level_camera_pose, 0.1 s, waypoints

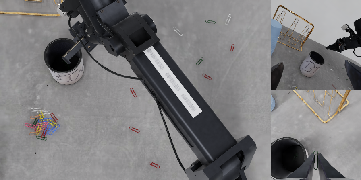R -69 717 333, -43 81 40, 66 -2 75, 6. L -257 647 66, 25 10 96, 81 -56 -15, 88. Camera 868, 6 96 27, 100 -6 0
R483679333457581540566498575006 L436662267525510596581444485088

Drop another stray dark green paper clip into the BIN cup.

R473686324459584534564500577000
